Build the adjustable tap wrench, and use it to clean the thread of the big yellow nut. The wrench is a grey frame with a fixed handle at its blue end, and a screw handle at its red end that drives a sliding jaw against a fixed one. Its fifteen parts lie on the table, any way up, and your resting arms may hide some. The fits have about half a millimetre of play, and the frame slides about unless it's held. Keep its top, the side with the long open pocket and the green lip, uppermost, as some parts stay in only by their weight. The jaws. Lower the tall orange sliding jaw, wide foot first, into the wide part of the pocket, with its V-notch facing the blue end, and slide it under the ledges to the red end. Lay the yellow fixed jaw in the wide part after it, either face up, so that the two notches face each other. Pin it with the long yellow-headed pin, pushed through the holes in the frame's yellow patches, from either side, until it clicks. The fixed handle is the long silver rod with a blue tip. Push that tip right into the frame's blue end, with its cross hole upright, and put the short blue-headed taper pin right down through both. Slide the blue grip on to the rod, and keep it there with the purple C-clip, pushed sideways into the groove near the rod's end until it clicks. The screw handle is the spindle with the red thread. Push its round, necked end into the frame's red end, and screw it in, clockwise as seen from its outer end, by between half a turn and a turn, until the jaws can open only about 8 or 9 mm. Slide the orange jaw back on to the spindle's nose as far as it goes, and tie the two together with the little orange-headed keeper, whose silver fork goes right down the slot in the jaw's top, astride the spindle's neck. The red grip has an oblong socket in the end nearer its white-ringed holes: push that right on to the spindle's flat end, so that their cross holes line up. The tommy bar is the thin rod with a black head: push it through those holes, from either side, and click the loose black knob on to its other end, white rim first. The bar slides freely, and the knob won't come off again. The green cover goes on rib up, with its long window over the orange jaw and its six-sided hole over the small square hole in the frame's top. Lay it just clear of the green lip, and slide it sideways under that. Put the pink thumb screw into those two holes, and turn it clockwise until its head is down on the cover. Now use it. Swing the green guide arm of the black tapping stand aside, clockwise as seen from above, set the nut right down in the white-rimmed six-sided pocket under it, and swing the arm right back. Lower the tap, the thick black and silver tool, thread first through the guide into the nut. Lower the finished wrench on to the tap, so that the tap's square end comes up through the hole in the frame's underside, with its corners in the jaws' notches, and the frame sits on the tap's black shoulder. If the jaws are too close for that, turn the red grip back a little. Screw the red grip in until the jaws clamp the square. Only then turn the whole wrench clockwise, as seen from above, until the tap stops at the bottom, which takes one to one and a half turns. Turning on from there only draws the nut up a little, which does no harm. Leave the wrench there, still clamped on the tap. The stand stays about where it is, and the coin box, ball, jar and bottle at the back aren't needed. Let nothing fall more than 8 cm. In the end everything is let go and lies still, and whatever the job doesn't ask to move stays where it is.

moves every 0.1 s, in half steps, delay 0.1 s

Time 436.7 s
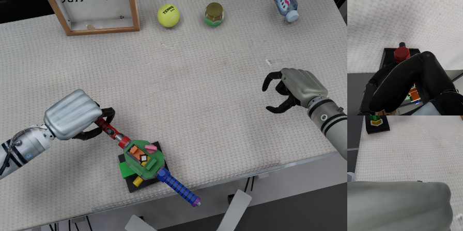C571 R561672319430571493490500599042e632596259 L460667297556582486570463562021e424589242

L504498501505498495490
L501494504
L499496504
L499496504
L500496502
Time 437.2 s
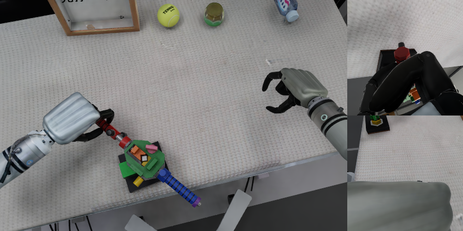C571 R561672319430571493490500599042e632596259 L461667297559580491568457560021e424597239

hold
hold
hold
L500498502500500500514
L500498502500500500509
hold
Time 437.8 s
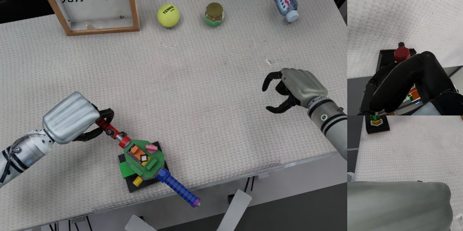C571 R561672319430571493490500599042e632596259 L461666297559580491567457560021e423596239

hold
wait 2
L500500500500500500511
L498498500500500500511
L500498498486500505507
L502500499472500512500
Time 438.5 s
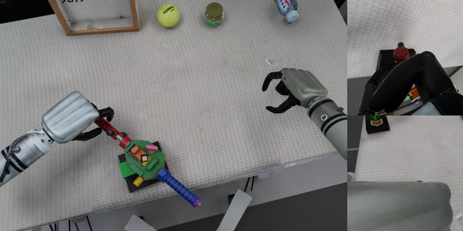C571 R561672319430571493490500599042e632596259 L461666298559580490567458561027e424594240

L498500501468500515500
L496502501469500517500
L496504499469500517500
L498502500467498517500
L496504501469498517500
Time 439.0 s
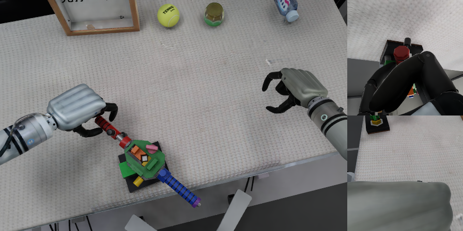C571 R561672319430571493490500599042e632596259 L461666298550580467570485570027e427577249

L496504499471498518500
L496504499471498520500
L496504499469498519500
L496504501471498518500
L494506499471496520500
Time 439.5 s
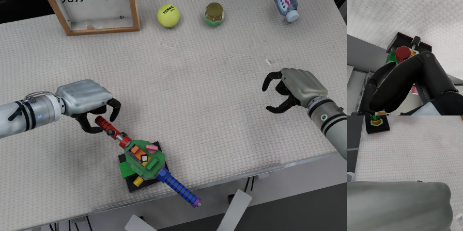C571 R561672319430571493490500599042e632596259 L461666298542573446567515573027e438566256

L497506497471496520500
L496506499472498520500
L495506497472498520500
L495506497471498520500
L495508495485502513490
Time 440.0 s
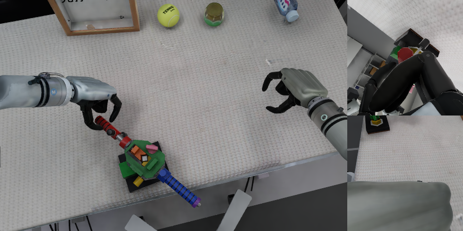C571 R561672319430571493490500599043e632596259 L461666298536562430557544569027e450563261

L496510493496506507490
L496506493498500501475
L497504497500500502478
L497504497500500502484
L499502498500500502484
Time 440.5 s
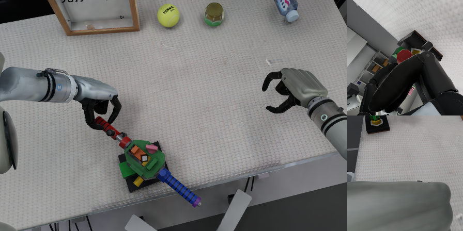C571 R561672319430571493490500599043e632596259 L461667298533560427556550566020e453565262

L498502500500500500484
L498502500513500491490
L499502498524500479490
L499498498527494474490
L500498498527496474490
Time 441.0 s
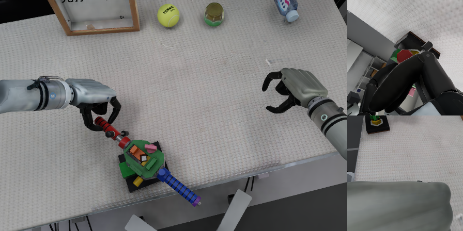C571 R561672319430571493490500599043e632596259 L461668298537566434561536570020e447565260

L500498498527496476490
L500498498527496474490
L500498498525496473490
L502500499527496474490
L504500499529498474490
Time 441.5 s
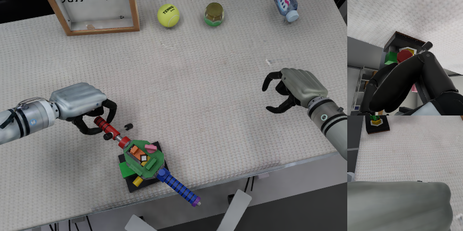C571 R561672319430571493490500599043e632596259 L460667298553570453565503576020e432574252

L502502499527498474490
L502502499527498474490
L502502499529498474490
L502502499516498485490
L504502499505500495490
